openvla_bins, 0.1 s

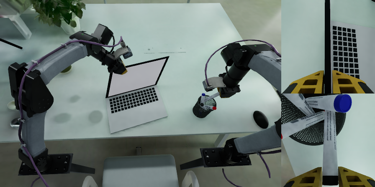R 373 -1 674, 6 54 84, -3 -84 54, 15. L -77 -115 712, 64 37 67, 30 69 -66, 5. Camera 720, 1 -51 -86

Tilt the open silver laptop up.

131 125 121 130 125 129 0 128 128 128 128 129 127 0
